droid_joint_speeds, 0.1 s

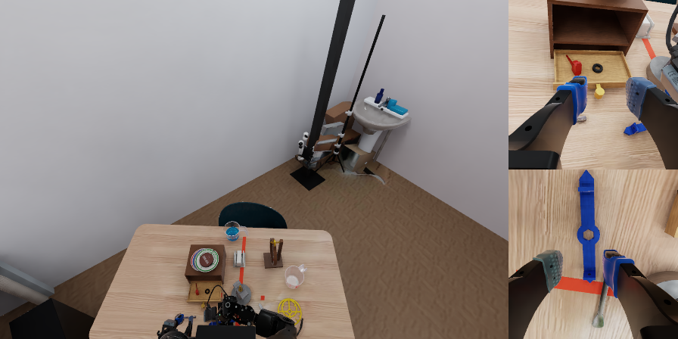R joints 32 12 -75 81 21 31 -60, 162 59 51, -3 17 -98, 99 15 -1, 37. L joints 53 -34 2 100 -34 -8 -32, 148 202 145, 92 -20 -34, -15 -97 17, 35. Camera -54 -70 1204, 71 1 -71, 2 -100 1

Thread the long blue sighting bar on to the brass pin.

[0.00, -0.01, 0.00, 0.01, 0.01, -0.01, -0.03, 0.61, 0.00, 0.00, 0.00, 0.00, 0.00, 0.00, 0.00, 0.62]
